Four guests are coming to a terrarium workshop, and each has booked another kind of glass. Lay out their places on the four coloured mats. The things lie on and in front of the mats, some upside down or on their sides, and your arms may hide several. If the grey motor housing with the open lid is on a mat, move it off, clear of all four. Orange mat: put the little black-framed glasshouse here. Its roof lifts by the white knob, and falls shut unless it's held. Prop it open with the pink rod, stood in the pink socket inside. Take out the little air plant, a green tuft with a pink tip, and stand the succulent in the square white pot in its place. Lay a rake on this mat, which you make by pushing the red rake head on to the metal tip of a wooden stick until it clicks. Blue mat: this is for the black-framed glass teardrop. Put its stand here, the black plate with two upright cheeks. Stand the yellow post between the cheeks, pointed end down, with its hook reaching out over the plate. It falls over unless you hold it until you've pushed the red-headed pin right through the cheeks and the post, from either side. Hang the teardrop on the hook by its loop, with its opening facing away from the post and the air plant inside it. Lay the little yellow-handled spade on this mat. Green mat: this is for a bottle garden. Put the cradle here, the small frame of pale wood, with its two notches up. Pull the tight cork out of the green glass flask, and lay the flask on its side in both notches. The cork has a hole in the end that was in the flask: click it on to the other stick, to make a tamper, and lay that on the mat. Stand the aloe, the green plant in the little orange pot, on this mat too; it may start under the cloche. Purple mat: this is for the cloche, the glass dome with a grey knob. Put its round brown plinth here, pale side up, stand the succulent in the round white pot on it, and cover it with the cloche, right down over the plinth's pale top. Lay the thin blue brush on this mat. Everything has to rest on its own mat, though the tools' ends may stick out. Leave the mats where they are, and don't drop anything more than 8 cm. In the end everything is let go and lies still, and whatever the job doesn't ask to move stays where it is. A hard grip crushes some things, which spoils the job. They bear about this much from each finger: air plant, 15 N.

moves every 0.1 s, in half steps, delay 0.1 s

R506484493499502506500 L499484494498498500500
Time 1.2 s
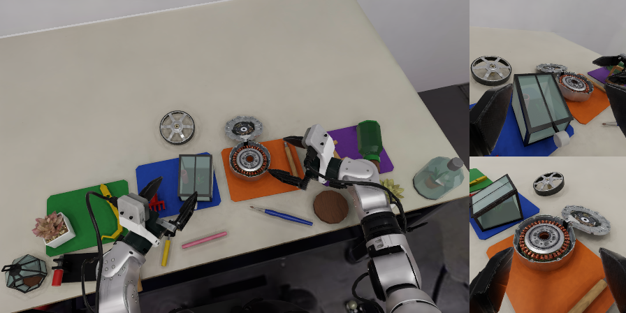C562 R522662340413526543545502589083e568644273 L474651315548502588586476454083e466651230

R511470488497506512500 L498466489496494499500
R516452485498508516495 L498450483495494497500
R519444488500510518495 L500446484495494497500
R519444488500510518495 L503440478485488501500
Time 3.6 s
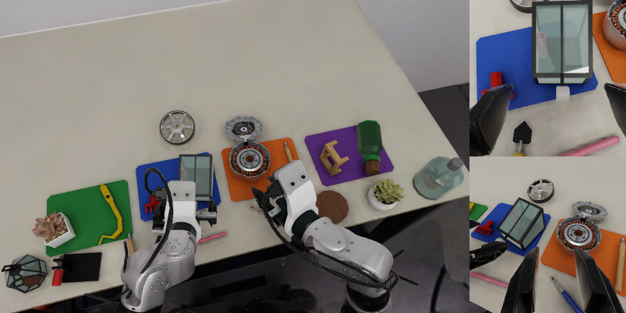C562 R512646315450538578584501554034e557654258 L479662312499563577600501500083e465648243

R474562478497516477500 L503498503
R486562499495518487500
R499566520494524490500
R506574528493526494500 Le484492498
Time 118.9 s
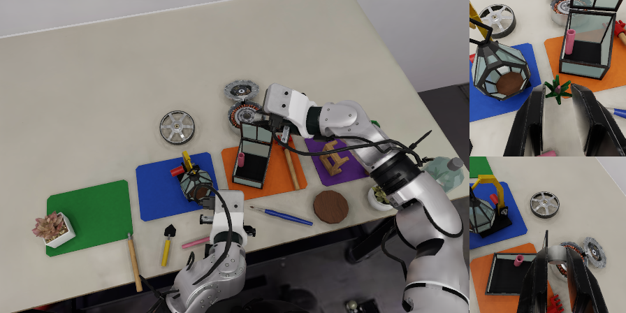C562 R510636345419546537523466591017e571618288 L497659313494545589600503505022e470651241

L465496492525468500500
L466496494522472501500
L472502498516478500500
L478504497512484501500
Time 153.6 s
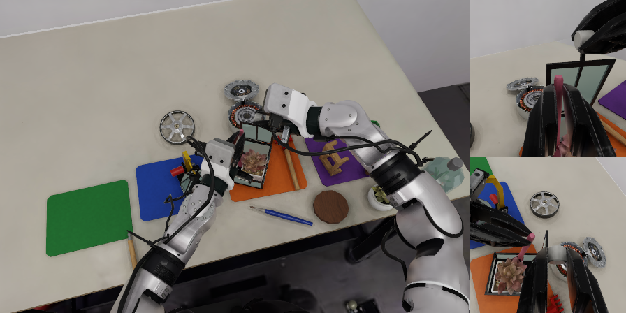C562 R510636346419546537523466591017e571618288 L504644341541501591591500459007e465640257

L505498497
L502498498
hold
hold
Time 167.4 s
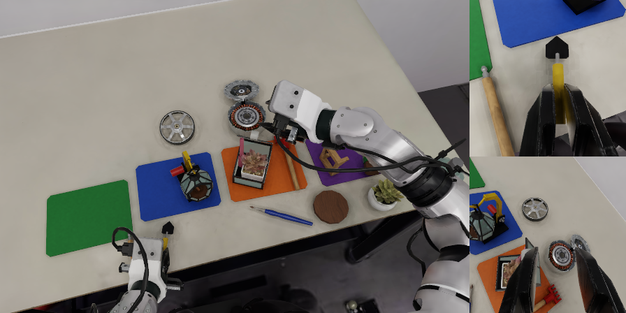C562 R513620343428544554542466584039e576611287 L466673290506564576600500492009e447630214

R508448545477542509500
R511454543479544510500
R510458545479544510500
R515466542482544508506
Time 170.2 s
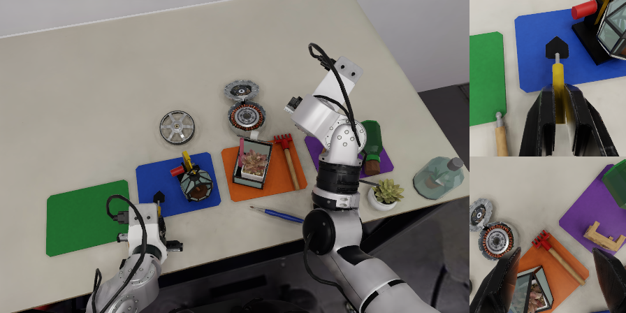C562 R543644347526582551575516436070e538626286 L462667310491561579599499513009e450637232

R523540481485532494500 L491518566492476498492
R519540482485530494500 L496530552492482498492
R517538481485528494500 L497536540494486501492
R514534483487526495500 L495538521498492502492
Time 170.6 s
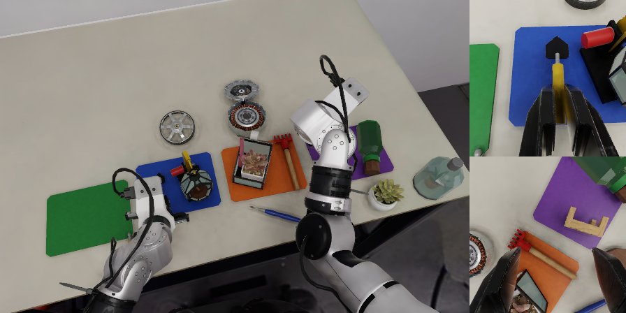C562 R547652344533587536562509422070e537627285 L462672318485565575597498522009e453640241

R511528486489522495500 L497528514
R508520492493518494500 L498520508
R502506498497510493500e482486498 L503510507
R504500501499508494500e482484500 L503506505
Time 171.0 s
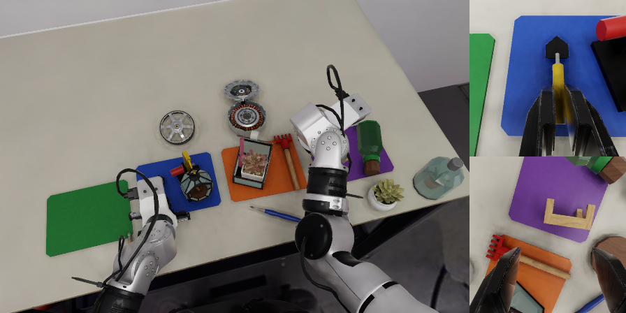C562 R549659340536590524551503414070e536627285 L461676319482565574597498524009e455642242

R504500499500506492500 L505502505
R510500500500506492500 L505502505
R505496503500504492500 L505502505
R503496503500504492500 L505502505
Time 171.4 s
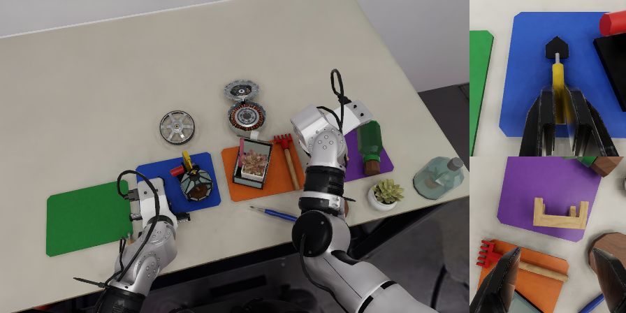C562 R551663339536591518546499411070e535625285 L461678319482564574597498524009e456642242

R503496503500504492500e489484502 L505502505
R503492505502504492500e487482501 L505502505
R503488507504500493500 L505502505
R502486509504498491500 L505500503
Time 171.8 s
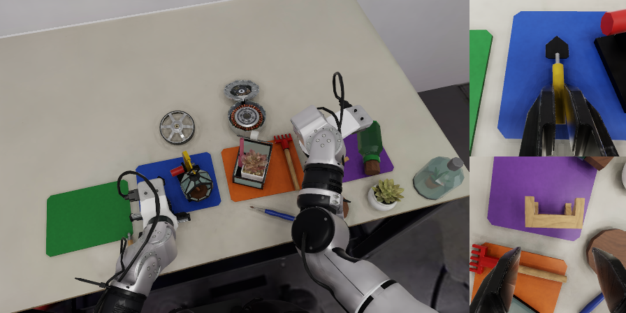C562 R551665337537592513542496409070e534624285 L461678319482564575597498525009e456642242

R499478512506496491500 L505500503
R499476514508496492500 L506500501
R501476515508496492500 L506500501500502502522
R501476515508496492500 L506500501500502502522
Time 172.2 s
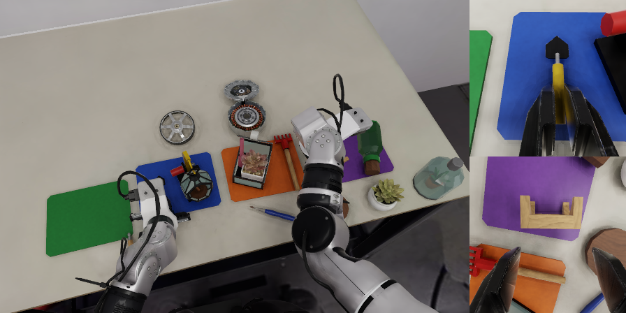C562 R551665338537592513542496409070e534624285 L461678319482564575597498524013e456642242

R502480511506496491500 L504500501500502502516
R501486506505496495500
R499492504
R498496502
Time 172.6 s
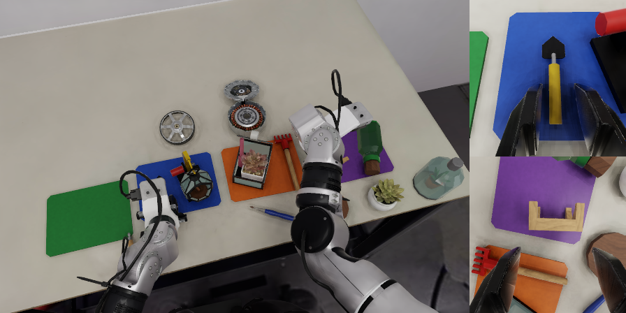C562 R551662339540590517544498410070e534624285 L461678320483564575597498524029e456642242

hold
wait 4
R511524505506504493500 L498486500
R522546511511506488500 L498470498
R530556513509506488500 L502454500
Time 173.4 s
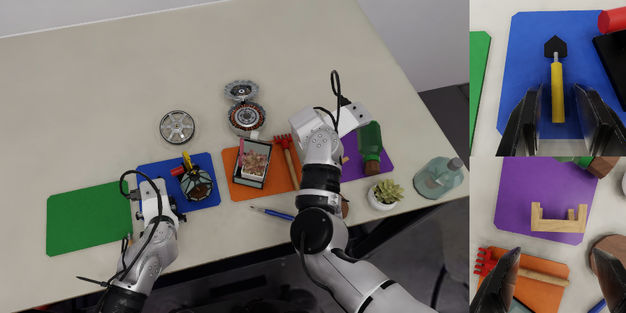C562 R553667340543588519542499409070e535625285 L460676319481565574597501524029e455641242

R527552514506504491500 L505442505
R521532509503504495500 L505458505
R515528506 L505476505
R516526504 L503488505
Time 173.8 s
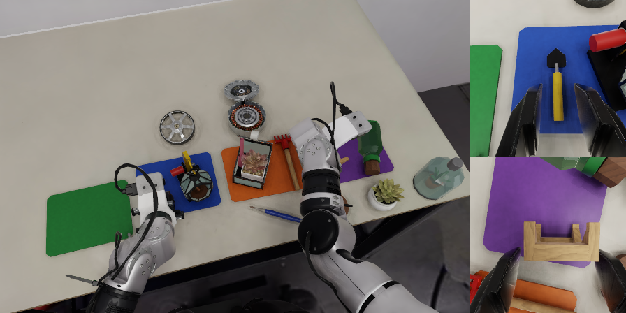C562 R556672342546586521541501409070e538627286 L461671319482565574597501523029e454640243

R514522501 L503490505
R509514498 L503490505
R505506497500500500460 L503490505
R505504497498502500460 L501494504
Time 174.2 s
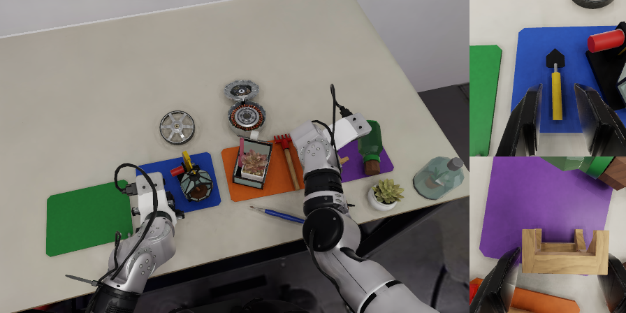C562 R557674342546586521542500409057e539627286 L461670319482564574597500523029e454640243

R505504497500502500460 L501494504
R505504497498502500460 L502496502
R502502498500500500460
R503504497498500500460
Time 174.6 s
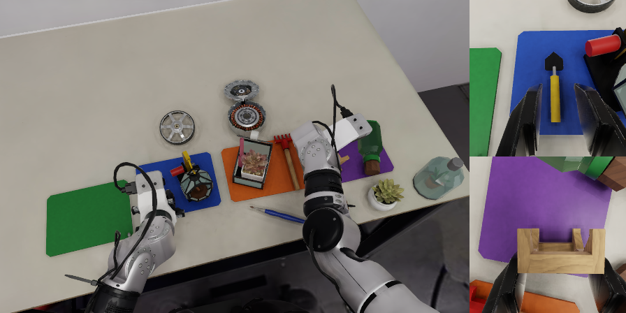C562 R557674342546586521541500409054e539627286 L461670319482564575597499524029e454640243

R500496498
R500490498
R500482498
R500478502
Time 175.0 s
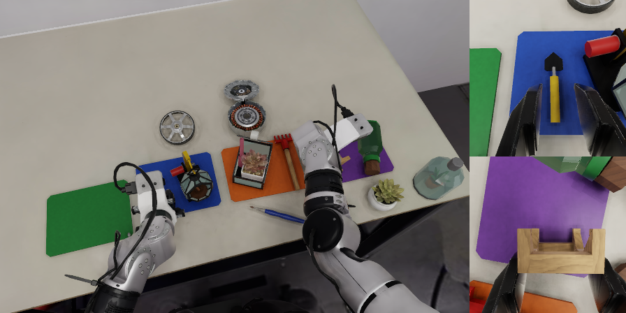C562 R558674342547586520541499409054e539627286 L461670319482564575597499524029e454640243

R497476503
R497476503
R497478503
R497478503
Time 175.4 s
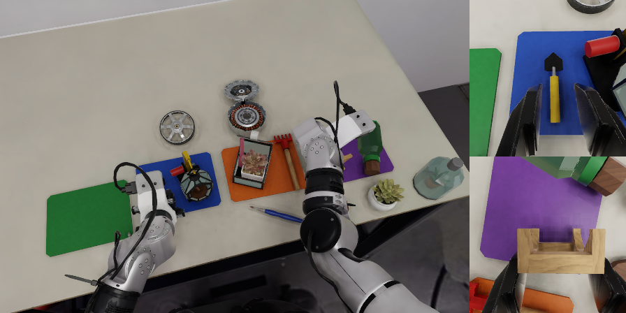C562 R558670342547586520541499409054e538627286 L461669319482564575597499524029e454640243

R497482503e487486501
R495488503e487488501
R500494502
hold
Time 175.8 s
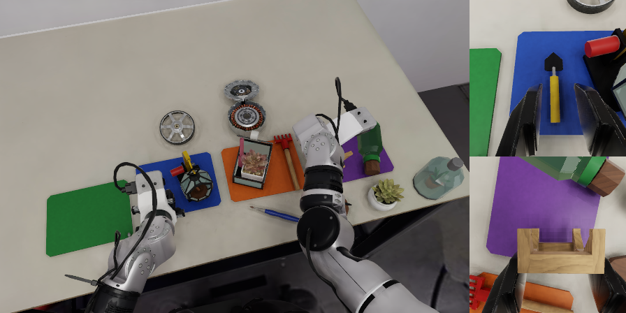C562 R558669342546586520541499409054e536625286 L461670319482564575597499524029e454640243

R499496504
R499494504
R499494504
R500496502
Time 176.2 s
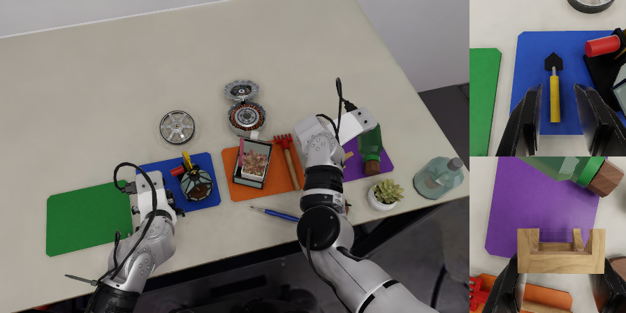C562 R558669342546586520541499409054e536626286 L461670319482564575597499524029e454640243

hold
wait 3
R501492506506484499490 L506492475493514494507
R504484511515470497490 L514484450488528491507
R508480512519460496490 L524478438484540488509
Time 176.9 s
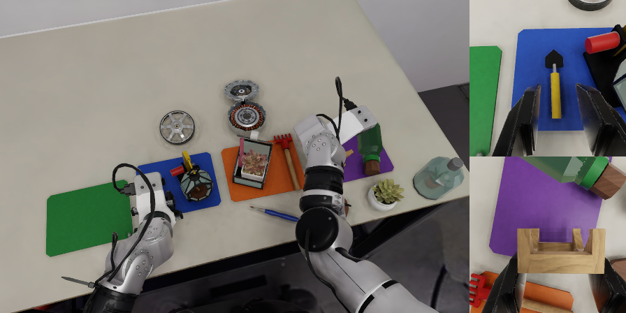C562 R557668343545585527548503412054e536627284 L461669315487567574598499518035e452638240

R511476513519458496490 L538476441487542485506
R508474512519458496490 L545478449489544483509
R502478511521456499490 L547478455491544484507
R496480507521456499490 L549476466491544484510
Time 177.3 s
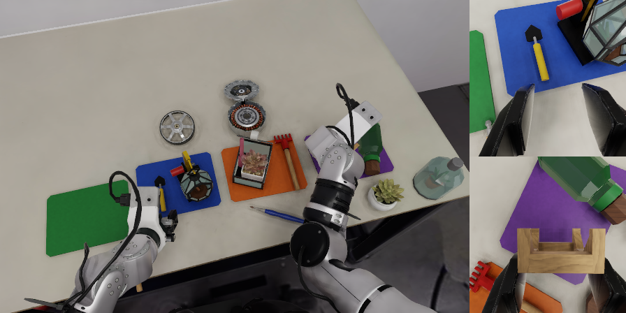C562 R560664345538580547568510427054e536633281 L467665306512572569599490493046e446631235

R492480506520454501490 L548476470491544486507
R491480504522454503490 L547470472491544486515
R489484502522454503490 L545466473491544488512
R484486498521454505490 L547460474487544487513
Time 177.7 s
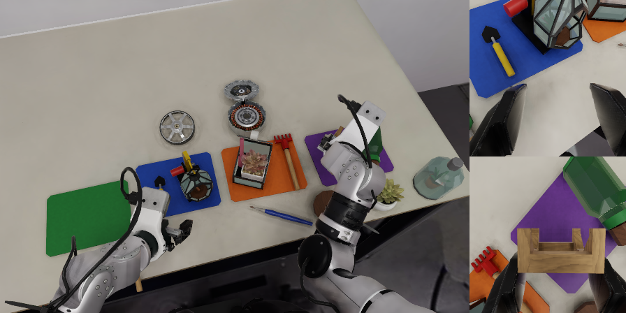C562 R560662345523573564584518449054e541639278 L475659301535572560593482467063e443626236

R481486496521454507490 L549458472484544488507
R477488491521456507490 L551454475482538488509
R476490486521458507490 L550452477481534485506
R480492489515470507490 L539464482484524488500
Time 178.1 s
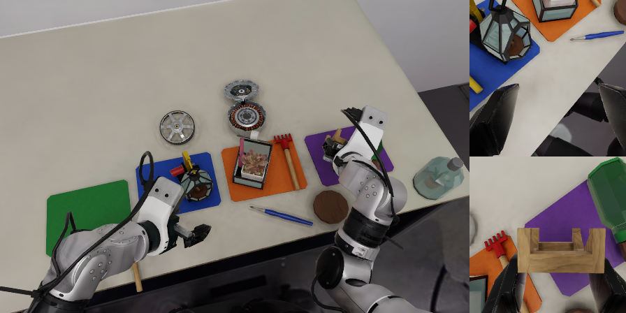C562 R557660344504566575593524474054e549645275 L485650299554572544580473446075e443620243

R482490490515472507490 L542466489482522488500
R481492485515472507490 L552462498485524486500
R488496481515474506490 L553460500485524486500
R482490479517474506490 L555480511482522488500e524474555
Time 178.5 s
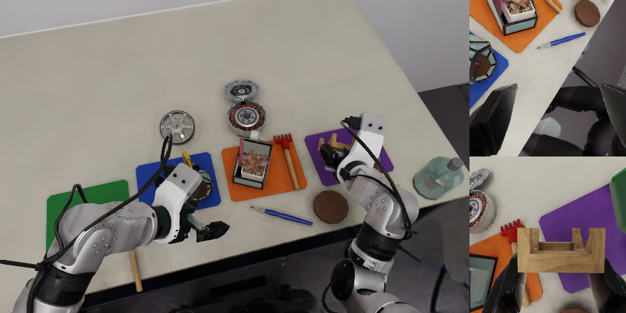C562 R553659341487559580596528495054e556648269 L496642298566570527566463435075e446616254

R483488478517472506490 L560494524480522487500e535474561
R483488478517474506490e549514464 L558504532482520488500
R479488475518474504490 L548524542486516491500
R474486471519474504490 L542536549489514493500
